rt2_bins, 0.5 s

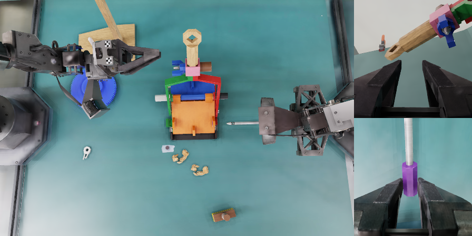R 0 -262 54, 17 0 -99, 99 2 17, 14. L 101 64 230, 3 -100 7, 28 -6 -96, 20. Camera -156 -7 792, 22 4 -97, 0 -100 -5

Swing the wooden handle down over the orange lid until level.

0 128 128 128 128 128 128 255 130 126 134 119 199 122 188
